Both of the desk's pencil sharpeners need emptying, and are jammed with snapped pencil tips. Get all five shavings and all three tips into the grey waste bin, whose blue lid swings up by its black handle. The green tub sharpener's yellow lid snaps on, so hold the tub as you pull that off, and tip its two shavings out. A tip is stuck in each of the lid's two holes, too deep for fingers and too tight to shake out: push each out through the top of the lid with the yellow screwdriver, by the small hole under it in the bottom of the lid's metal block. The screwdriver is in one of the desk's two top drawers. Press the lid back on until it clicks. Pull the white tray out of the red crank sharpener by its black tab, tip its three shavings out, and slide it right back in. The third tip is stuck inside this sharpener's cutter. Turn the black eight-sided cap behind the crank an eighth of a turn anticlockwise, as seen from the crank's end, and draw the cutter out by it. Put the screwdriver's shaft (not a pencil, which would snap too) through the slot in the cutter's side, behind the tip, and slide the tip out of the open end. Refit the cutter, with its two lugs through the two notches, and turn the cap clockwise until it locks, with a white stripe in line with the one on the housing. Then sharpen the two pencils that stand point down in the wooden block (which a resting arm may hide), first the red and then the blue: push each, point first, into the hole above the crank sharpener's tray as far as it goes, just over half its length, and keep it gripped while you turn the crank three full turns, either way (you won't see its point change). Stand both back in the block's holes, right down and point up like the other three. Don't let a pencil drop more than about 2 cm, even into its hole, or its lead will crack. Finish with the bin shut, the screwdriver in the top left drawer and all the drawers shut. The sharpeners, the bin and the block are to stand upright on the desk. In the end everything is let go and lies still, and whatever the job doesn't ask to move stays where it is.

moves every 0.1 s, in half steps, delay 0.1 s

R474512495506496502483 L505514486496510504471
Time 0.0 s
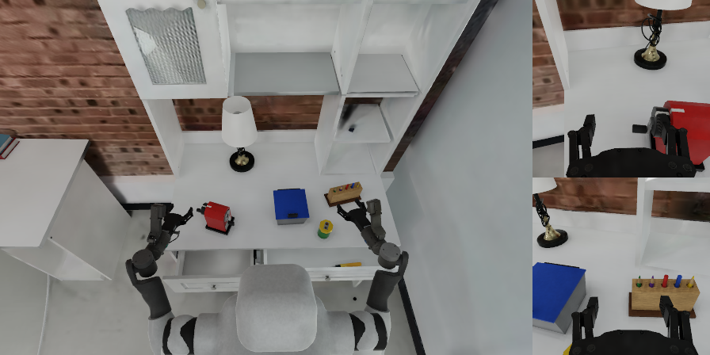C556 R582754394470527591595502531072e585776266 L419755388522528593598496478072e427776261

R447524491510494504483 L513526471492522510471
R445532489506494506489 L505528472492518510480
R445528487508494504500 L503528474492516508500
R439528485510496504500 L509528472492520508500
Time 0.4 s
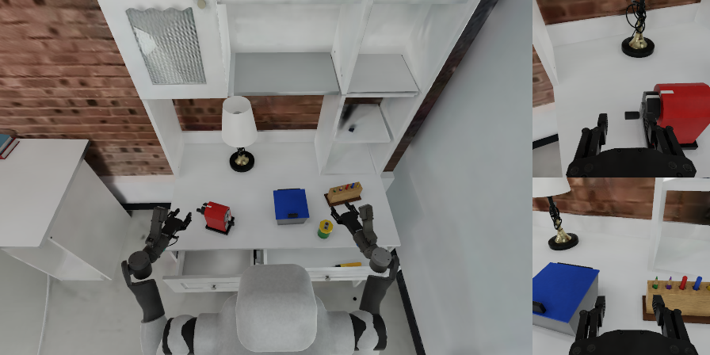C556 R574758393466521592594502534056e579777261 L422759384531533589594500467044e422773257

R431532481510494506500 L507530470492520510500
R455520488506496504500 L501520482494512506500
R457520486504498504500 L503520482494512506500
R445522483508498504500e494488458 L507524476494518508500
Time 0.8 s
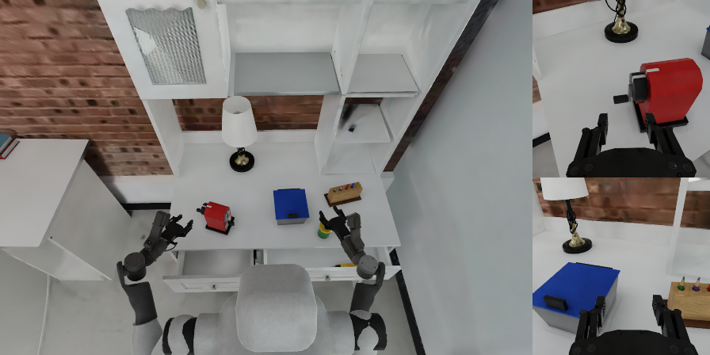C556 R563762390463513592593501537056e573777254 L424764379540539583589503455044e416770253

R429528477508496504500e500484452 L507530470492520510500
R455522484 L501520482494512506500
R455518482502496502500 L503518482494512506500
R445516479506498502500 L507524476494518508500
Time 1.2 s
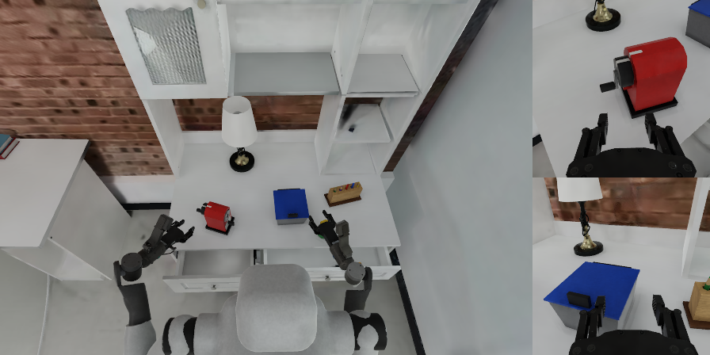C556 R553765387462508592592501538056e571774247 L426768374547544576583506445044e411766250

R429522471506498504500e502482462 L509530470492520510500
R455514482e525486475 L503520482494512506500
R453516478500498502500 L505522478494514508500e463464488
R443512475504502502500 L510530467492522510500e453452484
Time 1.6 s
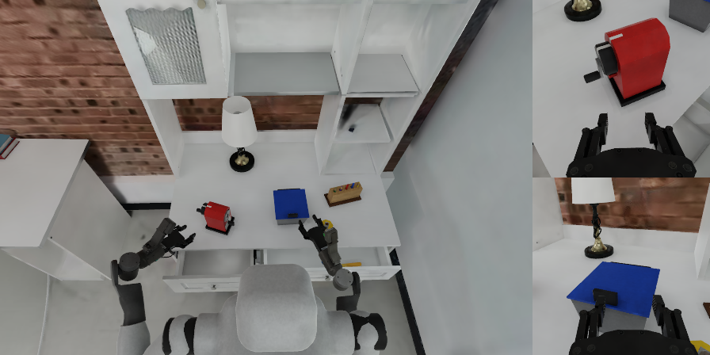C556 R543768383461504592592501539056e571772242 L427772370553549569576508436044e407762249

R443512475 L507534470490520510500
R471506487e528492493 L510536465490524510500
R494502496e542496502 L514540457489530513500
R496502498 L514544451487532515500e446434499
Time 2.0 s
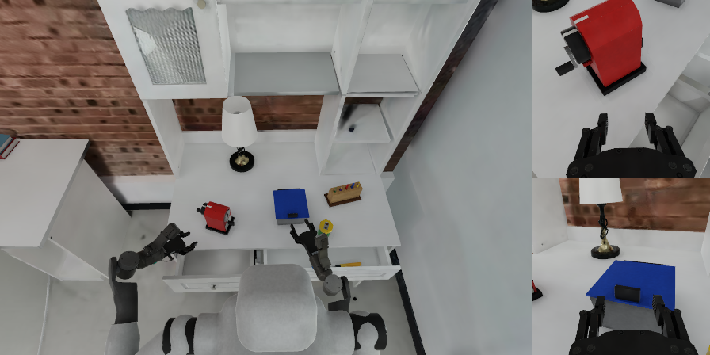C556 R535769379462502593593501538056e571770238 L430778363560557556563510423044e399754247

L512544451489532515500e442424501
L509548447487532517500
Re520498505 L511548445487532515500
Re522498505 L513544447489534515500e461438520
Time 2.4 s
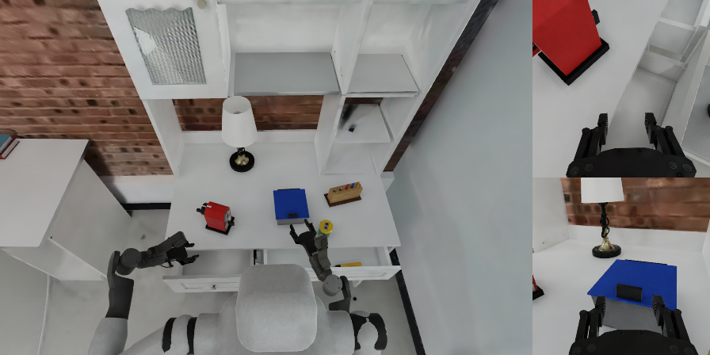C556 R535770379462502592592501538056e574770239 L432786353564567537543509410044e390742248

L511542447489534515500e457426526
L508540450487530517500
L508534456489524513500
L508526466492520508500
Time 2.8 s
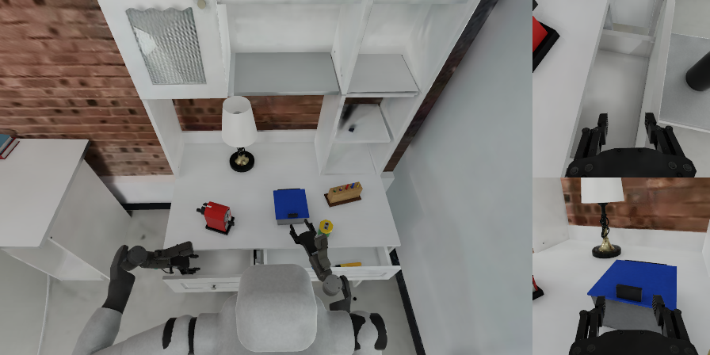C556 R535769379462502592592501538056e576770239 L434794344563575518522505403044e384731253

L505516478496512504500e483454519
L503512482496510504500e481450521
L501516480496512506500
L503514482496510506500
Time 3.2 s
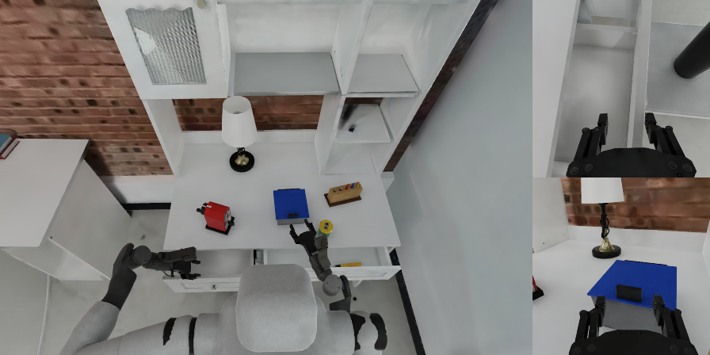C556 R535769379462502592592501538056e576770239 L436797339562578510512503401044e381724256

Re512498501 L501512484496508504500
Re512498501 L503510486496508504500e493474516
L503510486498508504500e491470518
L501508486498508504500
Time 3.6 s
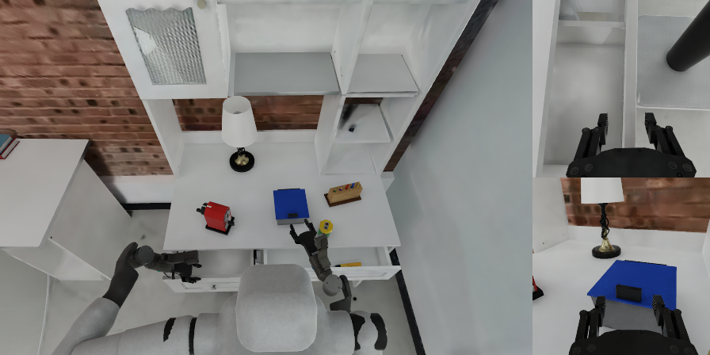C556 R535769379462502592592501538056e578770239 L436799336560580505507501400044e380721259

L501506488498506502500
L502504496
hold
hold
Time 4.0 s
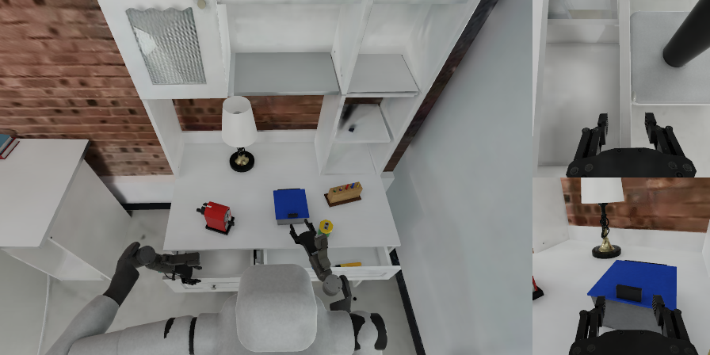C556 R535769379462502592592501538056e578770240 L436800335559581502504500400044e379718260

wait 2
R491512524 L500514500
R482522549 L500528500
R479524557 L498536498
R481520553 L498536496
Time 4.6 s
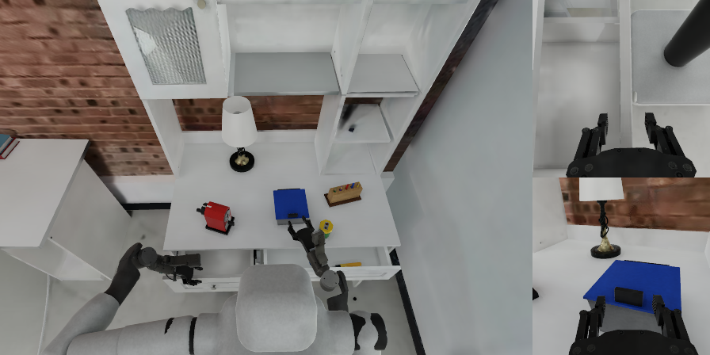C556 R533772385462502592592501538056e576773245 L437804335559581503503501400044e378716263

R482512543 L496534498
R486504535 L498534498
R491500518500498500479e507506524 L496524496498502502468
R496500506500498500479e511502512 L496512492496502502468
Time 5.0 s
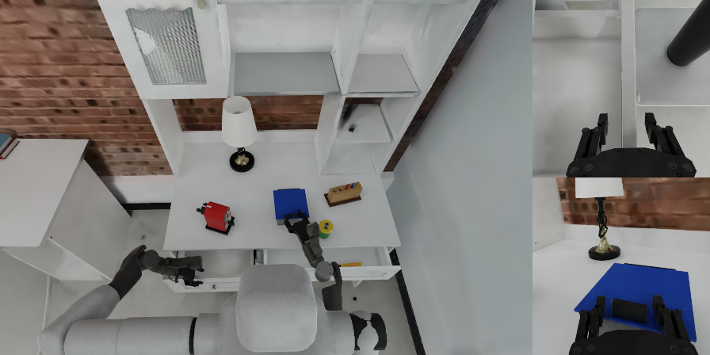C556 R529774393462502592592501538052e574776253 L437810335559581503503501400039e378710271

R500502500500500500486 L498502498498500500478
R500502500500500500495 L498500500500500500494
R500502500500500500495
R500502500500500500495
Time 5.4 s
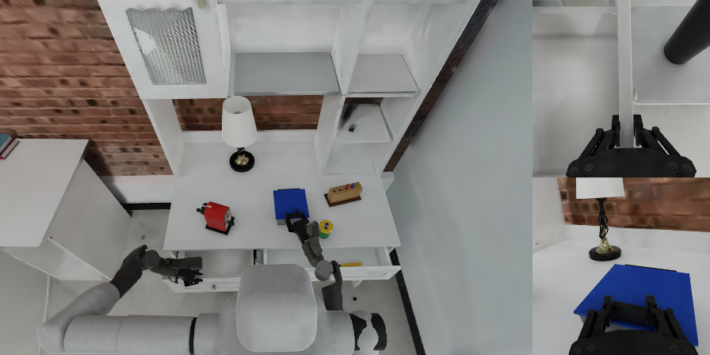C556 R529774393461501592592501539040e575776255 L437810334559581501503500400015e378708273

R500502500500500500505
R500480506488500499500 L500500490500500500507
R499458512478500497500 L499500478
R501436518478500497500 L502500456
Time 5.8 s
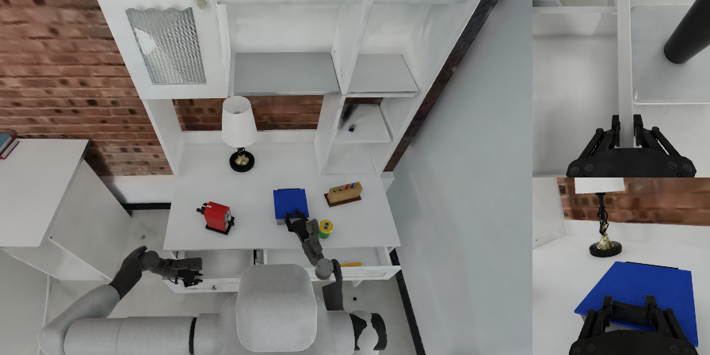C556 R529774394461509592592503539040e575777257 L437810333559581501502500400015e378711269

R501428524480500499500 L503500440
R501430528482502501500 L505500438
R501440526486502501500 L503500444
R503450522490502498500e499504566 L504500452
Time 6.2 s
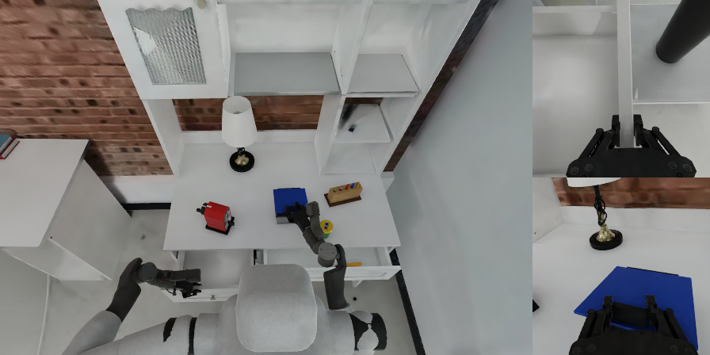C556 R528765398461526588592509538040e573779268 L437810323558581502502501400015e382722251

R503464516e510500544 L502500468e507486476
R502476508 L503500474e501480484
R502490502 L503500474
R502492500 L503500474
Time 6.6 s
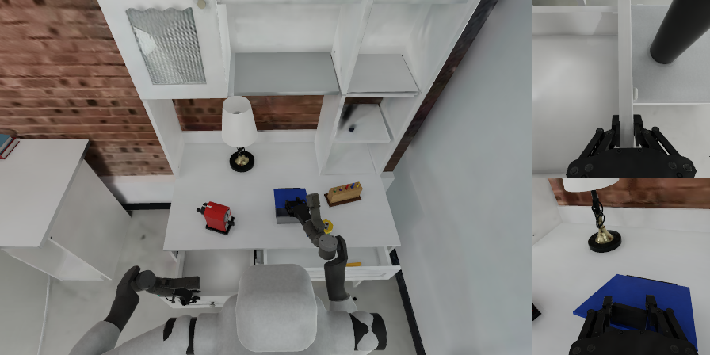C556 R528760400461529587592510537040e573779275 L437810317559581502503500400015e384722245

R502492500 L503500478
R502492500 L501500480
R502492500e514498505 L501500482e503490488
R502492500e516498505 L503500482e503488488
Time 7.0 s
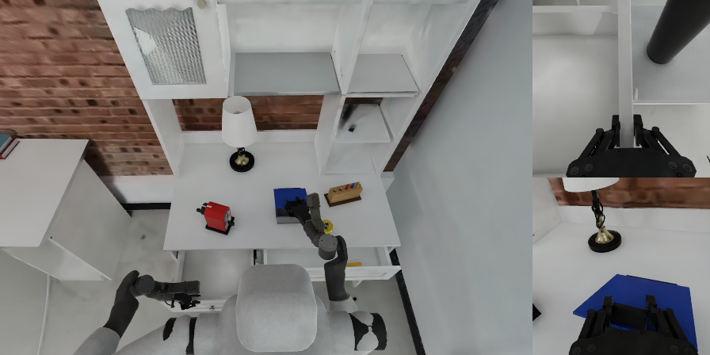C556 R528760400461529587592510537040e574779275 L437810313559581502503500400015e385722241

R500492502 L501500484
R500492502 L501500488
R500494500 L502500492
R500494500 L502500496
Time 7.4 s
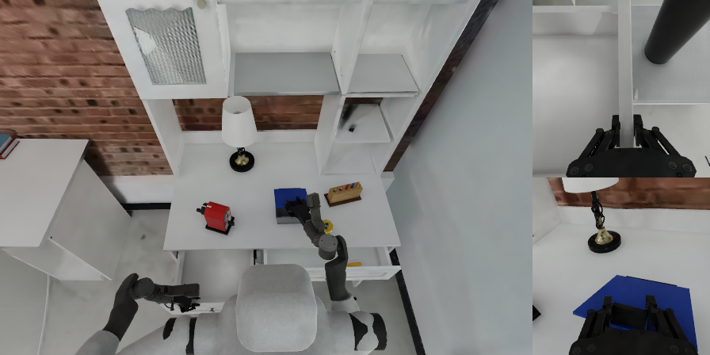C556 R529760400462529588592510537040e575779276 L437810311559581502503500400015e386721239

R500494500
R500494500
R500494500
R500494500
R500496500
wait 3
R500498500500500500514 L502500498500500500525
R500498500500500500512 L502500498500500500525
R500504500498500500509 L498500502500498500518
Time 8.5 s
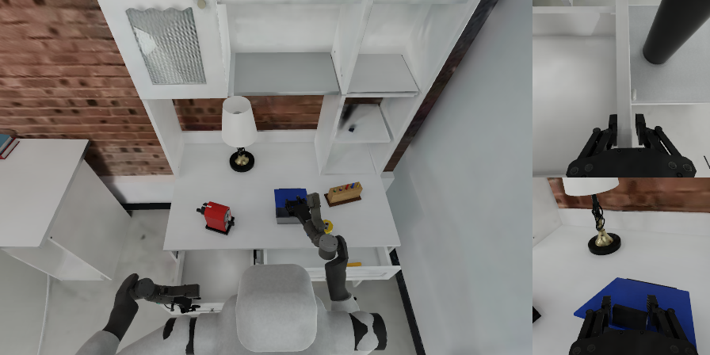C556 R529758400462528588592509537047e575779276 L437810310559581501502500400028e386721239

R500508500 L498500504
R500508500 L498500504
R500508500 L498500504
R500508500 L498500506
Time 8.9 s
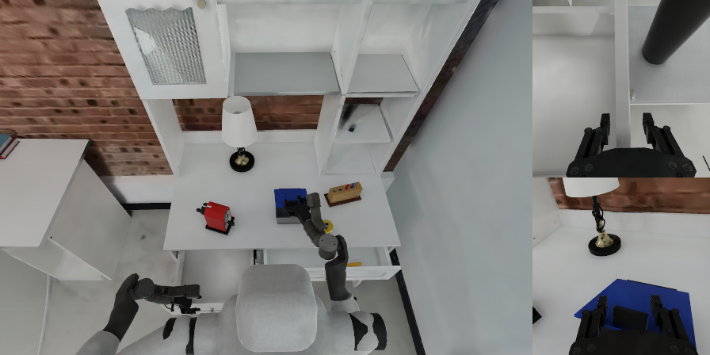C556 R529758400462528588592509537051e576779275 L437810310559581501503499400039e386721239

R511494477504492500500 L498470506
R520482455512482499500 L498440506
R522486461510488498500 L498450510
R514500467506490498500 L503464518504496500500
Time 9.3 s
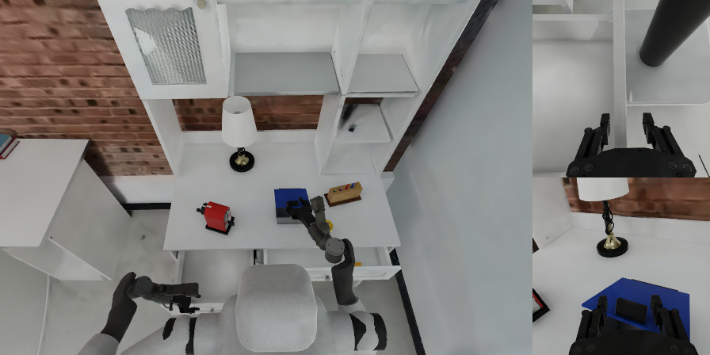C556 R531756395455524586589507544051e582778271 L438804310559581500502498400039e387721236

R506502464508486500500 L511464521504494496500
R506520464508486500460 L526464539506492492530
R500534466508488500460 L539468554508488490530
R499534476502494498460 L528480543506492494521
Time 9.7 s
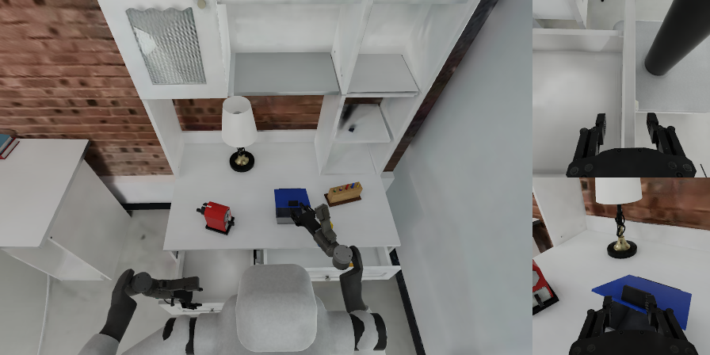C556 R531756389448517583585504553030e588775263 L442797314562578504507500400056e388721236

R497536482500494498479 L530482541504492494505e485494527
R493534482504492500494 L539478552506488490500e484492533
R493544480504492498500 L545474556505488488500
R495532486502494498500 L528484535504492494500
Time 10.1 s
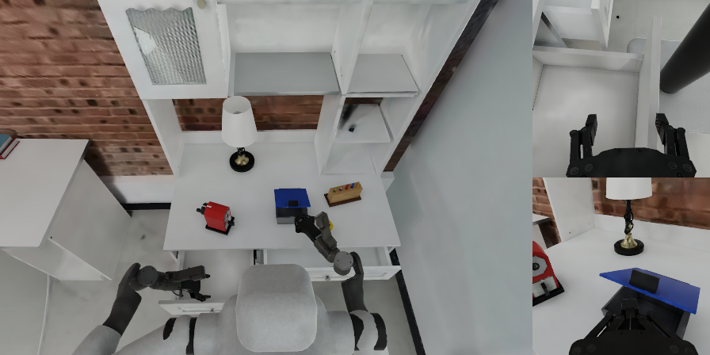C556 R530761385444514581582501557000e591773258 L449793323567573511515502401069e385721241

R496524496 L528482537506492494500
R496522506 L538476550506488490500
R496526508 L545472558505488488500
R498516506 L528484537504494494500
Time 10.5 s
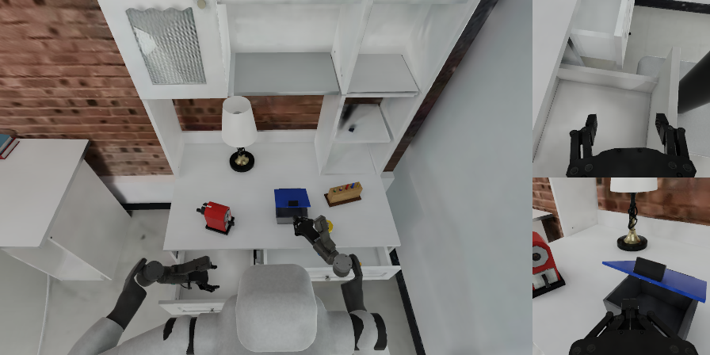C556 R530766385442514580581500558000e591772257 L457789331571568518522502402069e383721247

R497516516500502498500 L528484537504492494500
R495518530500504498500 L538478550506488490500
R496522538498504500500 L545474556508488490500
R497516524 L526484535504494494500
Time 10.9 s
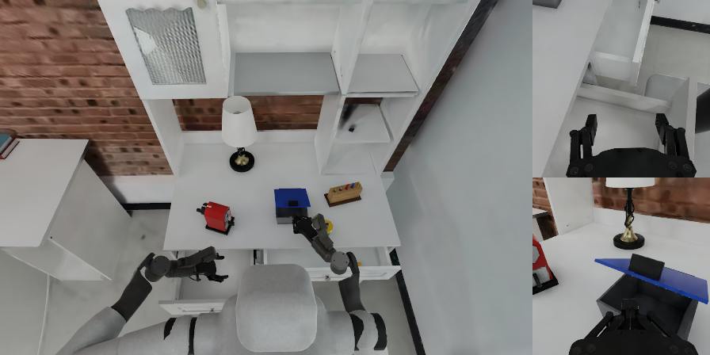C556 R529769389444515581582500557000e590773260 L464785340574563525529503404069e380719255

R497510520498504498500 L528482535504494494500
R497508524 L536476550506488490500
R497506528498504500500 L543474556506488490500
R499506518 L526486535504492496500
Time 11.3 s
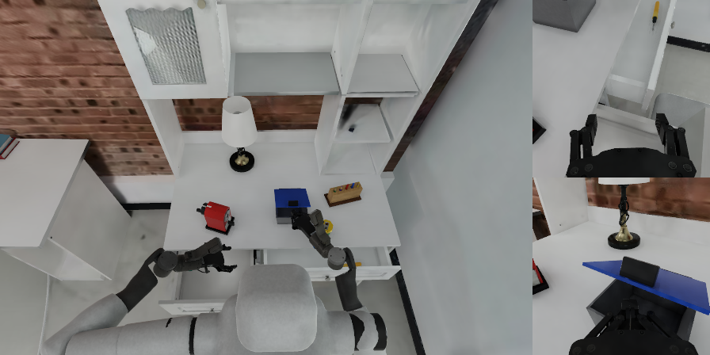C556 R529770394446516583584500555000e588775264 L472780348577556531536503407069e378713265

R499496512498502500500 L524488535504494496500
R499488512498504498500 L536478548506488490500
R499482516 L543478554506488492500
R496486508 L528488531502494496500
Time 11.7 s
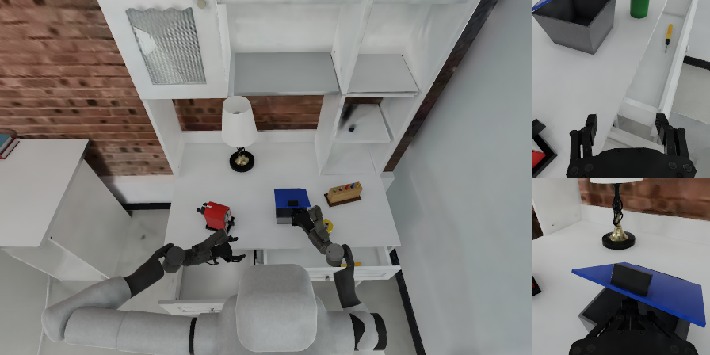C556 R529769397448517584585500552000e587776267 L479776356578550538543502410069e378703280

R499476512498504500500 L528486535504494494500
R497464518498506498500 L534478550506488490500
R495448522500506500500 L545476556506488490500
R497464514 L528486535504492494500
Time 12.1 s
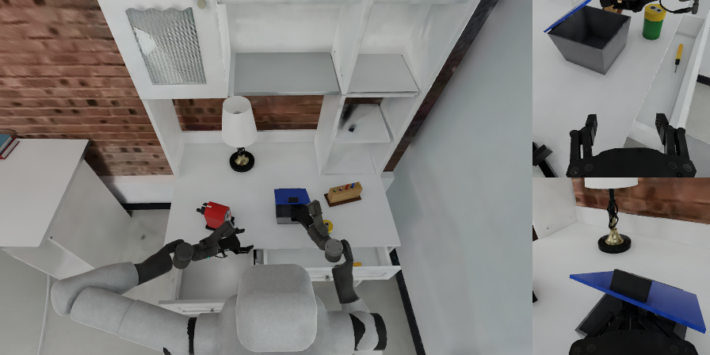C556 R529765400451520585587501550000e585777272 L486772364578544544549501413069e382698292

R497462520 L530484535504492494500
R497456528500502500500 L536476550504488490500e516512543
R497454530 L538476546506492492500e516516539
R494460540 L517490525504494496500
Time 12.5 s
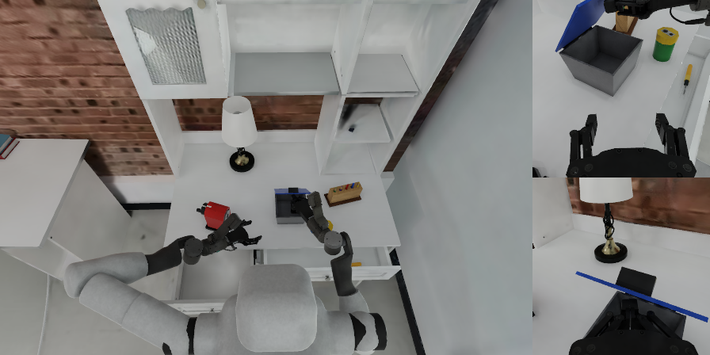C556 R528757405453519586588501548000e583777279 L493769371577539550554500416069e385698301

R495464554 L502496510
R496474540 L498496506
R496484538 L498496506
R494494544 L498496506
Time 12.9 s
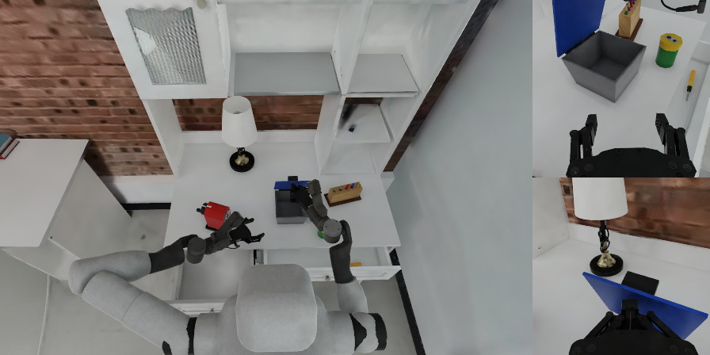C556 R528750413453519586588500548000e581776290 L495768373577538551555500417069e386699303

R496492546 L498496506
R497498528 L498496506
R497502522 L498496506
R495504522 L498496506
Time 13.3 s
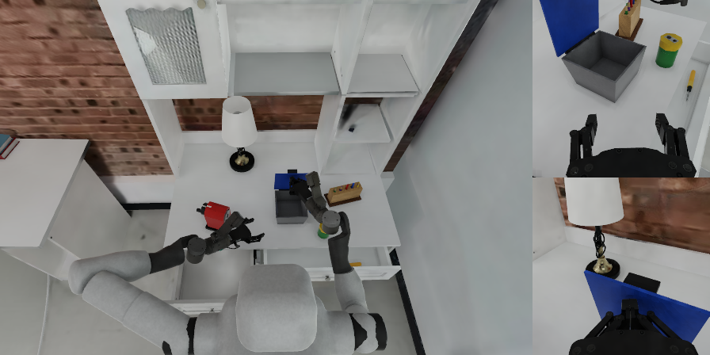C556 R527749421453519586588501548000e580774297 L495768373577538551555500417069e386699303

R497504522 L498496506
R497504518 L498496504
R497504516 L498498504
R497504514
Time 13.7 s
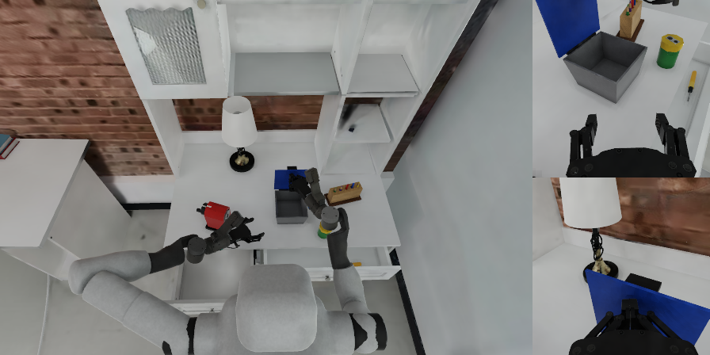C556 R527749425453519586588501548000e579773300 L494768373577538552556500417069e386699303

R499504514
R499504514
R498504510
R498504504
